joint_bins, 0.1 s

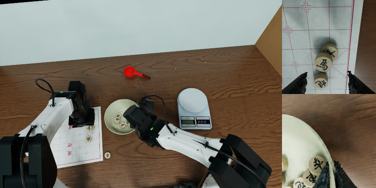R joints 46 92 50 -12 24 50, 322 -28 101, 66 9 -74, -14 -96 -24, 8. L joints -6 102 70 -56 0 -6, 320 218 72, 2 0 -100, 2 -100 0, 39. Camera 23 -15 813, 50 -3 -87, -10 -99 -2

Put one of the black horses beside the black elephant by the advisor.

128 128 128 128 128 128 0 128 129 124 133 128 129 110
